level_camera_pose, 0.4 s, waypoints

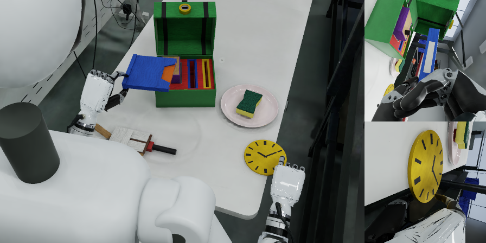R 284 937 599, 23 49 84, 13 -87 47, 36, tips 10 100 191, 8 166 201, -6 116 148, -24 121 145, -43 126 152. L -154 742 755, 83 11 54, -2 -98 22, 21, tips 36 107 188, 39 161 196, 43 120 148, 60 122 142, 74 130 132. Camera 938, 0 77 63, 100 0 0
R571734400523549584513413547036t500500500i500500500m500500500r500500500l500500500 L462686439583511554498402522021t500500500i500500500m500500500r500500500l500500500

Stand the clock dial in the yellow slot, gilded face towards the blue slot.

R569734402523549584513413547042t500501500i500499500 L462686439583511554498402522000t500499500
